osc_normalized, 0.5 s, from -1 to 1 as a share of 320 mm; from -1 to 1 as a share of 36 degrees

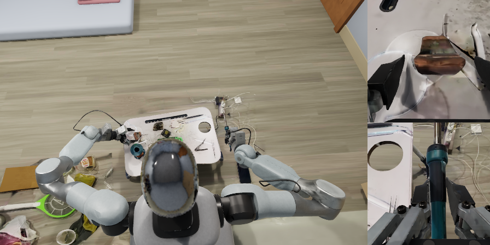R 442 -322 108, 70 3 -71, 5 -100 0, 19. L 517 250 14, 22 -70 -68, -95 -30 0, 78. Camera -80 -25 1319, 45 -3 -89, -8 -100 -1

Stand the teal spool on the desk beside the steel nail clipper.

[0.000, 0.000, 0.000, 0.000, 0.000, 0.000, 1.00, -0.155, -0.029, 0.240, -0.005, -0.002, 0.299, -0.99]
